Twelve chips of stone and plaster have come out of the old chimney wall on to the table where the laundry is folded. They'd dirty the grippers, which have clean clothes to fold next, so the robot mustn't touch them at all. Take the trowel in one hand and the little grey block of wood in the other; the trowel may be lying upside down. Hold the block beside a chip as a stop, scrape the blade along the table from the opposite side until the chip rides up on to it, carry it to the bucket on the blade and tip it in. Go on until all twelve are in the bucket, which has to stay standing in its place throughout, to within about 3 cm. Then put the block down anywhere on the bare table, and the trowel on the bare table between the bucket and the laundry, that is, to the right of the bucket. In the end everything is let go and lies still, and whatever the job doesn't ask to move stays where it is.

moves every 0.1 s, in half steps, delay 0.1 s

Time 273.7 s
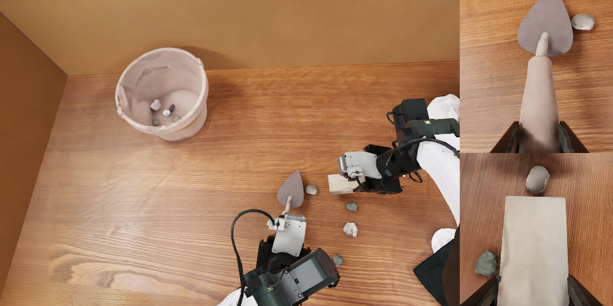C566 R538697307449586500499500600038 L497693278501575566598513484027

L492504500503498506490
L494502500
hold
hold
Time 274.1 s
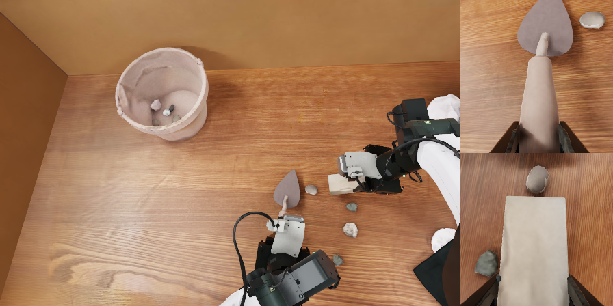C566 R538697307449586500499500600038 L495693278498574568598516485027

hold
hold
R487512502 L492512500
R476526504 L483524500
R472532500 L489528500
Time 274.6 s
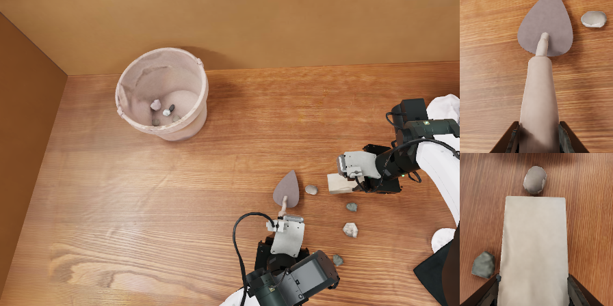C566 R536698308449586501499498600038 L495695277498574568598516485027

R476536496 L497524500
R487534493492502500490 L507522504
R496530493492502500490 L513524504
R500524494492502500490 L511518503
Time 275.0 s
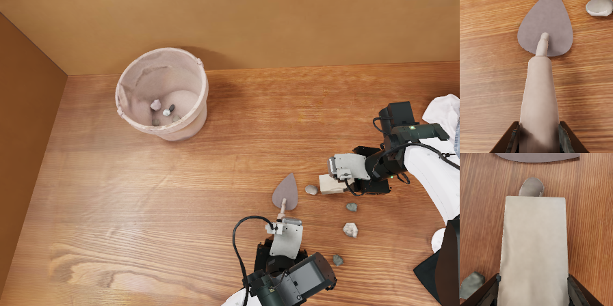C566 R533701308449586501499498600038 L495698278498573568598516486027

R501520496 L506512500
R501518496 L516508498
R501516496 L528508500
R501516496 L540508500
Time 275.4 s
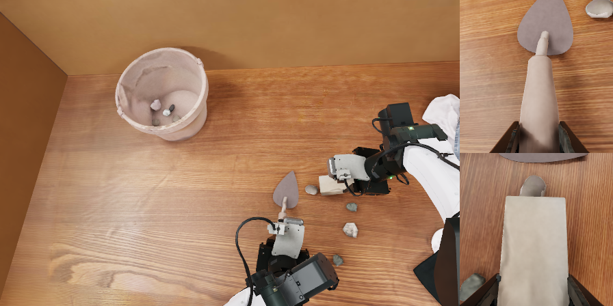C566 R533702308449586500499499600038 L496699278496572569598517487027

R500512497 L547504498494504497490
R501506499 L551502497494504494490
L557500497493506493490
L559500497493506493490
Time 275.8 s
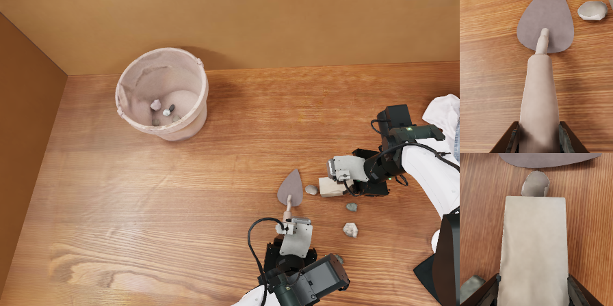C566 R533704307449586499499501600038 L500700279495571570597519488027

L559498497493506493490
L558498495493504493490
L557496497494504492490
L549496498494504492490
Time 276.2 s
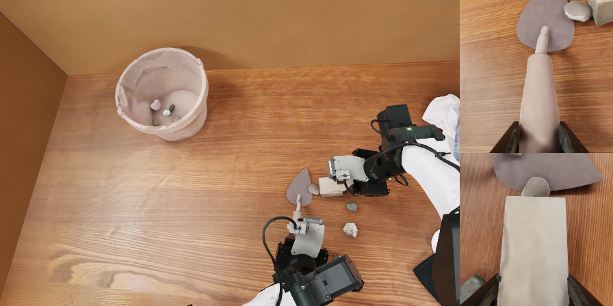C566 R533704307449586499499501600038 L505700279495572570597520487027

L540496497494504492490
R503488503 L528490497494504489490
R506476503 L523482497496504484490
R516464504 L511478497494504477490
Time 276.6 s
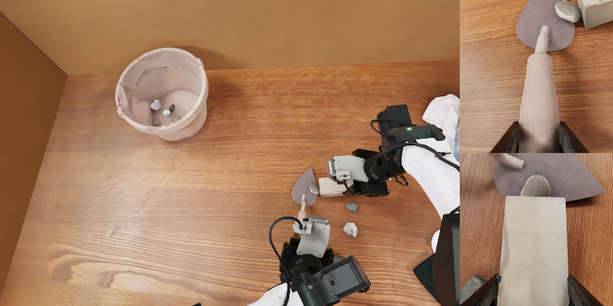C566 R533703306449586497499503600038 L507701279495572569597519487027

R524452513508500500490 L501474496494504469490
R533448518511498500490 L486466497497504463490
R537444519514498500490 L476458502500504460490
R531448522517496500490 L475450503498504470490
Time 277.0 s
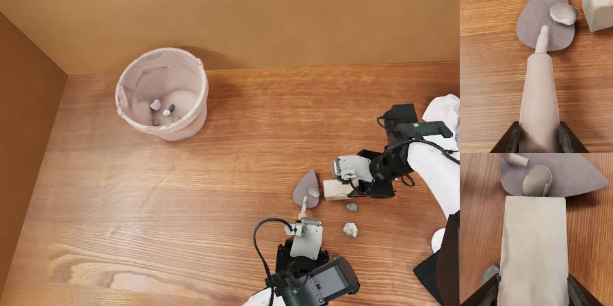C566 R537700305448585494501507600038 L505698278508572569599502487027

R527452521517496500490 L475446500498506482490
R517458520516494498490 L490458501498506487490
R510460518516494498490 L497474500499506493490
R506464517516496498490 L501486501497506497490
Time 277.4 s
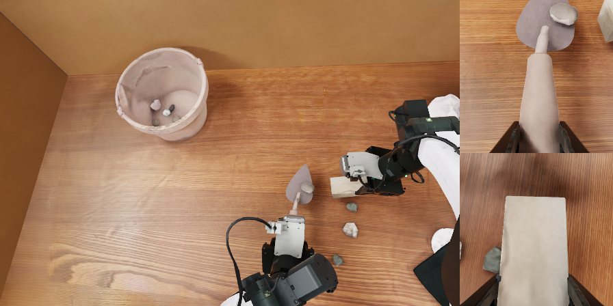C566 R539698306448585495500506600038 L502692278513571569599495487027

R506468514514496500490 L501490501497506497490
R506468514514496500490 L503488503
R506468514514496500490 L503486503
R506470514513498498490 L504486501
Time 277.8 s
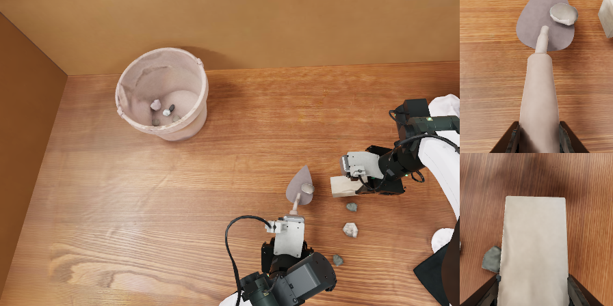C566 R539698306448585496499504600038 L502692278514572568599494485027

R504472513511498500490 L503490500
R503478508507500499490 L501496501
R501490504
hold
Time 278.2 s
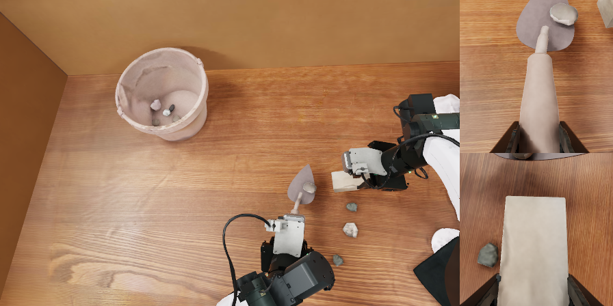C566 R540694308448586500499499600038 L502691278515572568599494484027

R500504497
R500504497
R500504497
R500504497
R501504499
R501504499
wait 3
R510498479499518501490 L461466514500492500490
R522492457499536501490 L422432530497486500490
R531486435496552501490 L399402543499484499490
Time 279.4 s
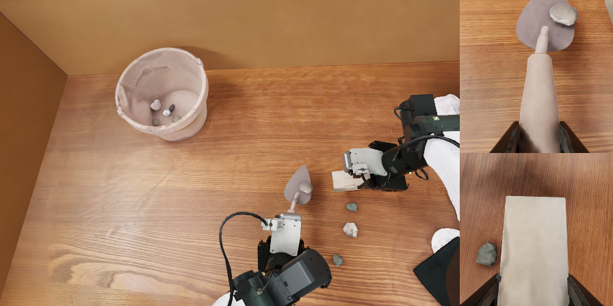C566 R541694306449586504504498600038 L495688279511574566599495489027

R532480430494558503490 L404392549500486497490
R528488429490562504490 L414386550501490496490
R526500428487564504490 L420382553500492494490
R525510426487566504490 L417382553500494494490
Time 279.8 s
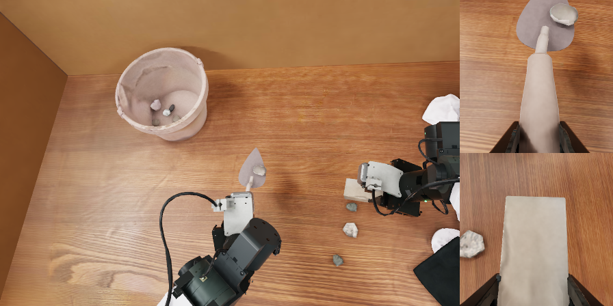C566 R546689296452585522533495594038 L473672286501576565600496503027

R525516426487568504490 L418384554500494497490
R523522428486568506490 L420394559501498496490
R525526429486570506490 L419402566501500496490
R522534435486566506490 L416422577500504494490
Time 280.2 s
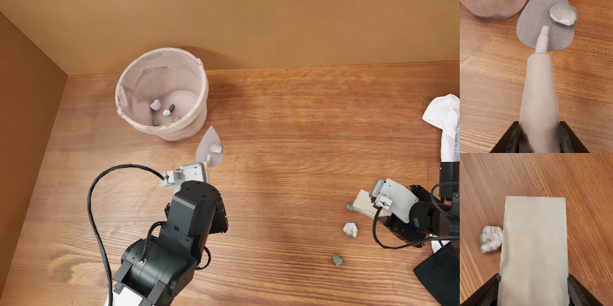C566 R550689286461585536561495579038 L454656295494576565599495515027

R519538440489562506490 L417442587499508496490
R515548459489546503490 L419468600496514493490
R511558472489530503490 L420482607497518492490
R507550482489518503490 L433484605498520476490
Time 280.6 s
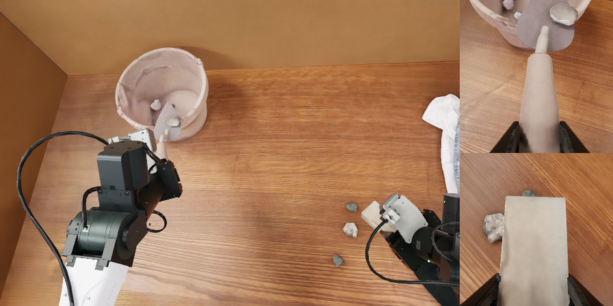C566 R552693281469584545579497561038 L432649311492578562598494521027

R503538480487510502490 L444482599500520460490
R500530483490506501490 L471480581499518424490
R500528486492504500490 L492482565498516394490
R500528486492502500490 L509486554497514371490
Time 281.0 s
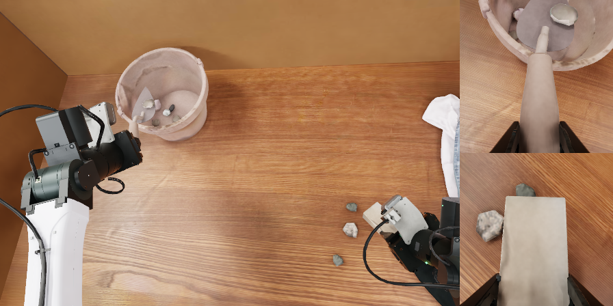C566 R553694280470584545581498558038 L420650321512581558593470523027

R500528486492502500490 L520482554500510360490
R500524486492502500490 L527478549502508364490
R500516492 L530474544502508373490
R500506497 L534460528508510418490
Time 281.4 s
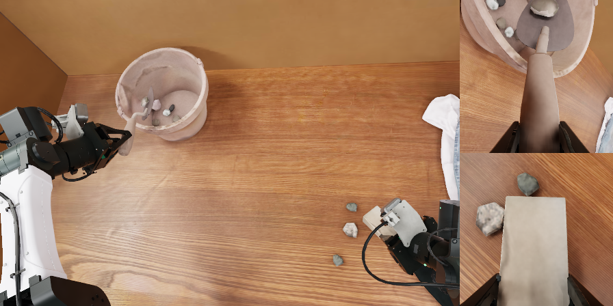C566 R553697279471586542582500558038 L416654327554564555558425530027

L531448514514510460490
L528430494524512521490
L522422480532514565490
L542424454536524589490
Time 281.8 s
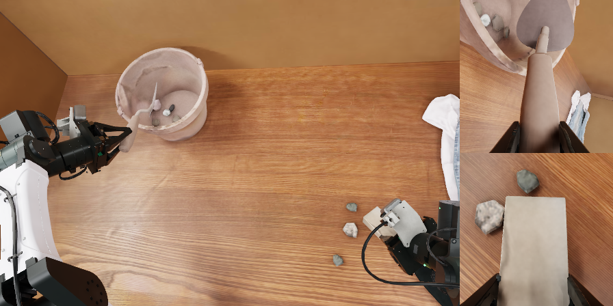C566 R553697279471586542582500557038 L417650326554562557559424527027

L562444434536534594490
L584486417528544583490
L595518409519550575490
L607532414515554565490
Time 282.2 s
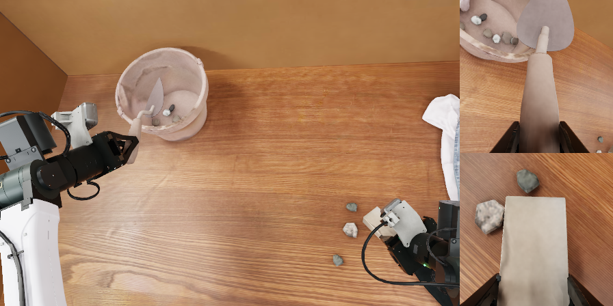C566 R553698279471586542582500557038 L430642312534573560590457501027

L612530423516556561490
L616542454517556548490
L616560476517554537490
L619580499512552525490
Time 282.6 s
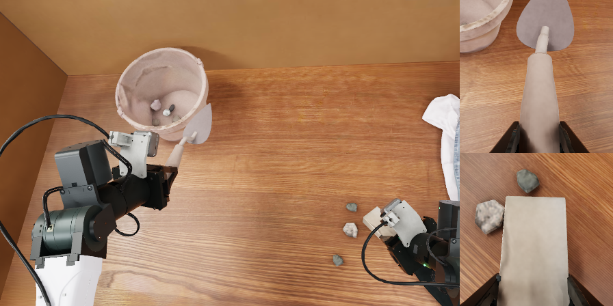C566 R553698279471586542582500557038 L450648302530575559594486469027

L624592505506552520490
L630590507506552517490
L634598509504552518490
L631606495502554518490
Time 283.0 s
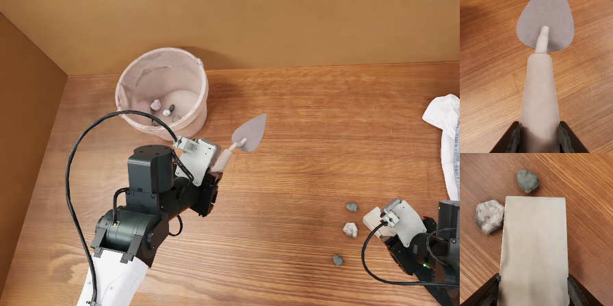C566 R553698279471586542582500557038 L471660304538574556583499444027

L627608485503556520490
L620608466506560520490
L617610455507564521490
L601608451504556518490
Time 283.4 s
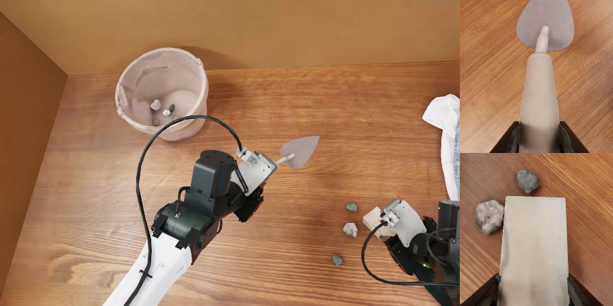C566 R553698279471586542582500557038 L490675301545575548563511423027

L589602453502548516490
L562592463499532510490
L546584470497520506490
L527562479496510504490
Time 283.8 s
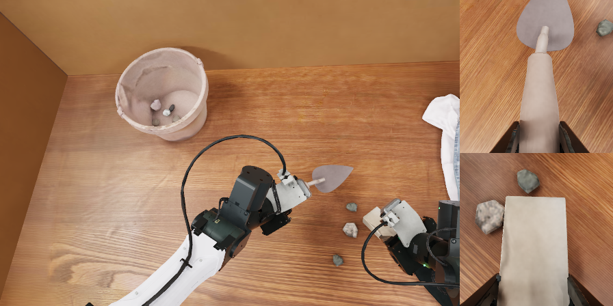C566 R553698279471586542582500557038 L501688297549576542547518414027

L515542481493508504490
L513524484493506501490
L514518489494506500490
L514518489493506499490
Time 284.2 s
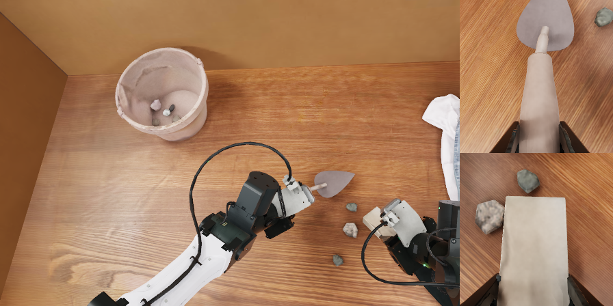C566 R553698279471586542582500557038 L501691296547577542546519413027

L515518487493506499490
L514514489494506497490
L514508491496506496490
L508502494
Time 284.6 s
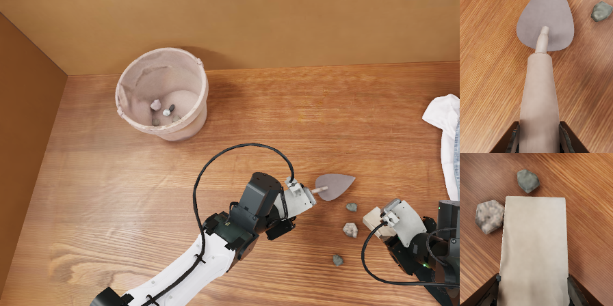C566 R553698279471586542582500557038 L503693295548578540545517412027

L506502494
L503500497
hold
hold
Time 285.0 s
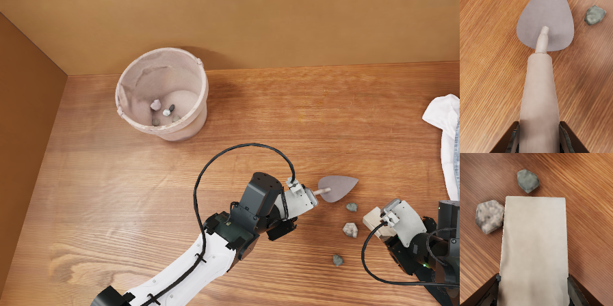C566 R553698279471586542582500557038 L503693294550578538544515411027

hold
hold
R490514510 L499514499
R480528520 L497526497503500500490
R480534520 L497534492
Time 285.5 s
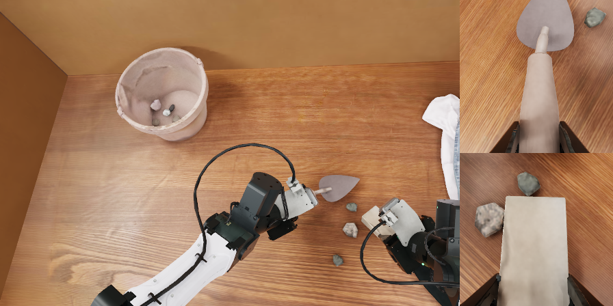C566 R551699281470585543581499559038 L504694295551577540544516412027

R489536511 L497534486
R497526503 L503530486
R500520497 L504526487
R503514494 L501520490
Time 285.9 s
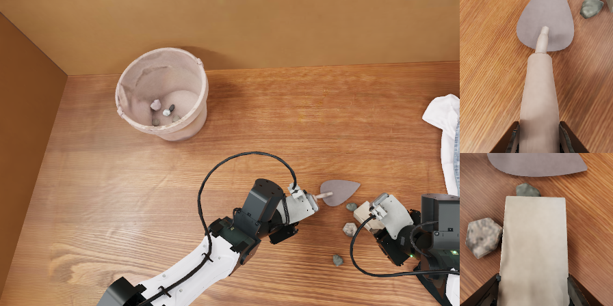C566 R549703283470586542581499559038 L505699293552577538542516411027

R503510494 L496514493499494504490
R503510494 L498512487497494503490
R503508494 L504512479497494503490
R503508494 L507512473496494504490
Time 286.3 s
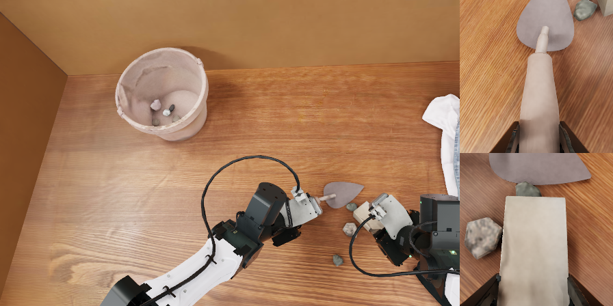C566 R549703283470586542581500558038 L507699292552576539542517411027

R503506494 L508512469496494504490
R501504499 L508510469496494504490
L507508467497494503490
L508506466497496503490
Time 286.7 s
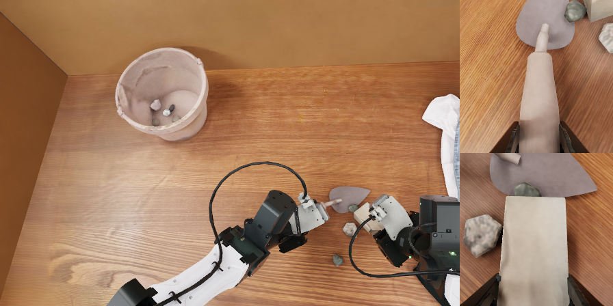C566 R549704283471586542582500558038 L510700288551576539543517411027

L508506463
L505504469
L500502477
R503490497 L496496484494498500490
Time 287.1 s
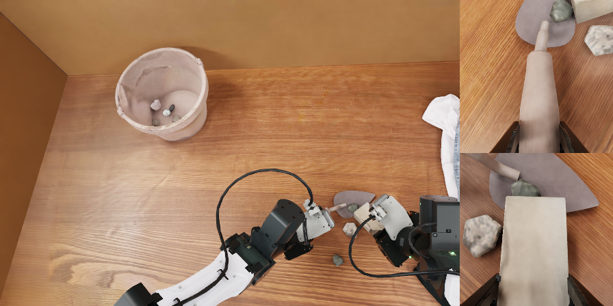C566 R549704283471586542582500557038 L511700285550577540544517412027

R504478493 L493490487491500497490
R511466486 L487484496486500492490
R518452484 L483478506482502487490
R521446490507498499490 L480468520476500482490
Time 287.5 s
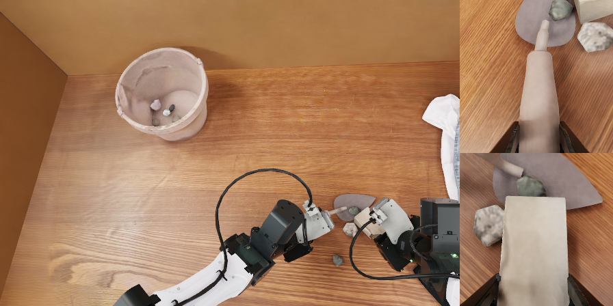C566 R550703278471588537582504557038 L510701284552578534544510411027

R524442498513496498490 L482456530474500478490
R518446507517494500490 L486440537484500479490
R514450511517494500490 L495428540493502482490
R506458514516494501490 L507434530503504486490
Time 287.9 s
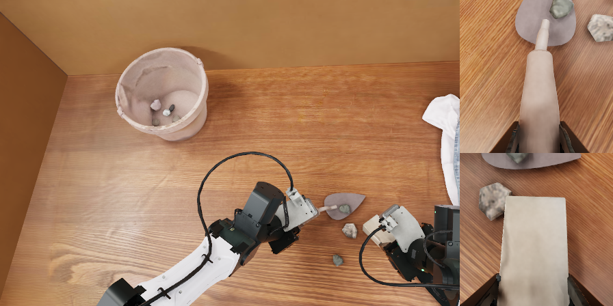C566 R553699274472589537583503556038 L505699286555580523546494411027

R502462516513494501490 L512444525507504487490
R500466517513494501490 L510454518508502489490
R502466518513494501490 L509456520508500491490
R503466520514496503490 L507458521510500493490
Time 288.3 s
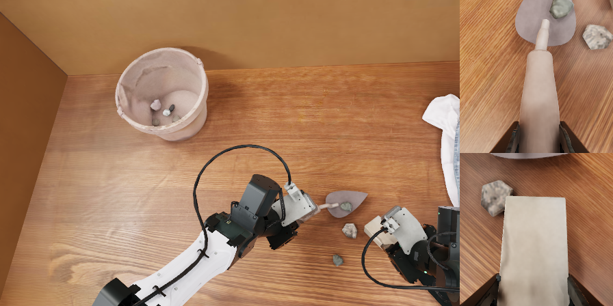C566 R553699274472589537582502557038 L506697287558579521544492411027

R502466521514496503490 L506458523510500493490
R500470520513496501490 L504460518508500494490
R499478516508496500490 L504472513506500494490
R500488508 L503486506
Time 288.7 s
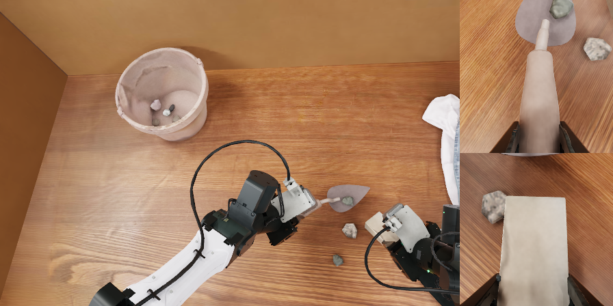C566 R553695276471586541581500558038 L506692290560576525544494410027

R501496501
hold
hold
hold
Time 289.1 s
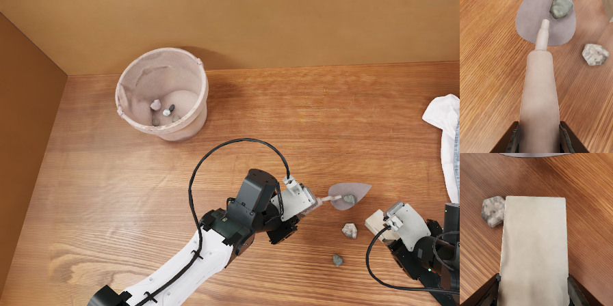C566 R553695276470586542581499559038 L506691290560576525544494410027

hold
R506488491500484500490 L453474496499474501490
R508476483500466500490 L408444494497450503490
R508474489503454500490 L377422494497430503490
R503480494508448500490 L367426495493420504490
R499502493506448500490 L370444498489414506490
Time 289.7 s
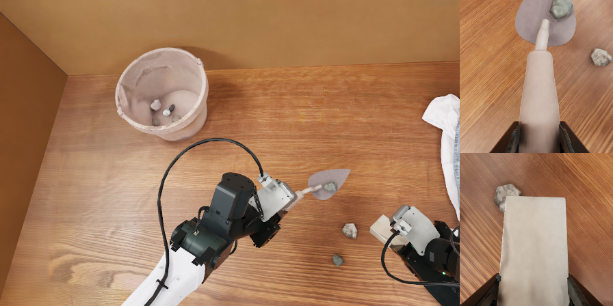C566 R556690273464587534571501571038 L492675289553574540565495424027

R497516489504452501490 L373452504487412507490
R497524492504458501490 L381442521492410506490
R497526492503464500490 L386422536496408504490
R496534493501474501490 L390410552501408504490
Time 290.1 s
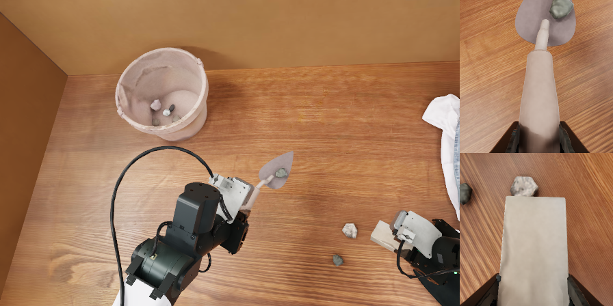C566 R556693272458586528555500584038 L474666288531580551590493456027

R496542496501484501490 L390412555501410504490
R496534496500492503490 L385428566501420504490
R493530485493496504490 L382446577499428504490
R491528477489498506490 L378474587496446504490
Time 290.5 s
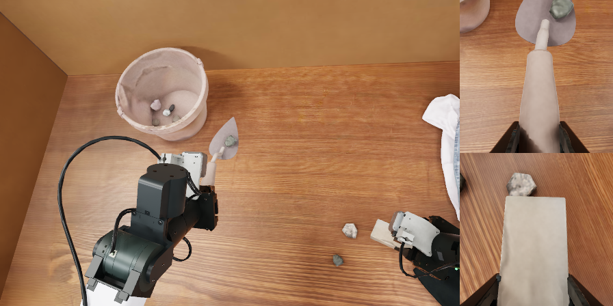C566 R557694274457586529549495587038 L457650297510579560599491494027

R491528477489498506490 L378488593494462503490
R490528479489498506490 L376500597494480500490
R490526479489500506490 L383506599496494499490
R491522480490500504490 L410510583491504472490
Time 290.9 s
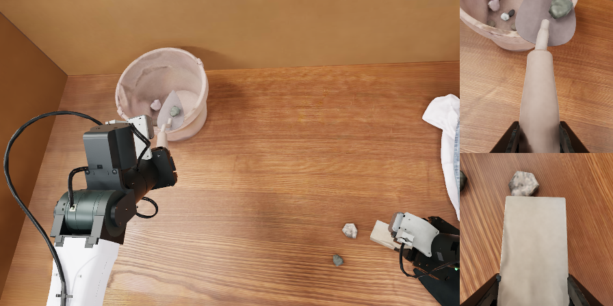C566 R556696272456586526549498587038 L435646313499580561598490515027

R494512489 L436510571488508446490
R497506494 L464510554487508411490
R497504497 L486510548489508388490
L502514541488506373490
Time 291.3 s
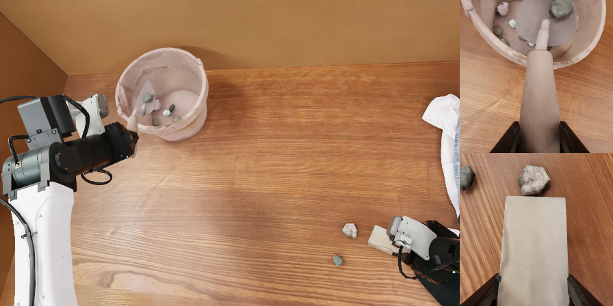C566 R556698271455586524549501587038 L420646322526580555589458519027

L509512542488504364490
L516508535492504383490
L519500530496504404490
L524480510504506462490
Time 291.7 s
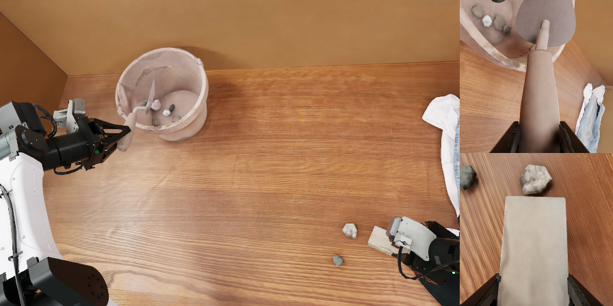C566 R556698271455586524549501587038 L418650327565557551552418525027

L520468497511506508490
L518462476517506556490
L518454459523508590490
L549470427522516595490
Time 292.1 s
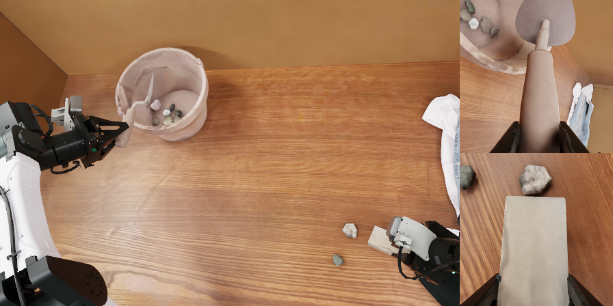C566 R556698271455586524549501587038 L419643326555562556566427516027

L564504406513520589490
L577544390502522578490
L580560388498522574490
L584564395499524566490
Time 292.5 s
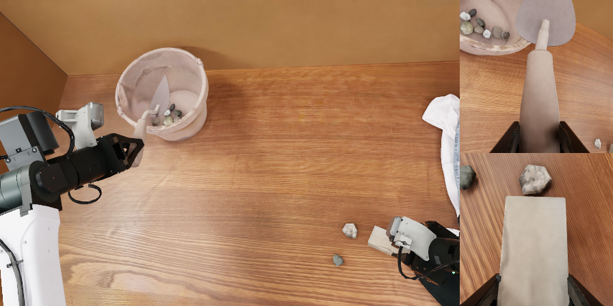C566 R556698271455586524549501587038 L435639308535574558591459497027

L584562403503524562490
L588580421502522552490
L590598437499520541490
L592614450496518535490
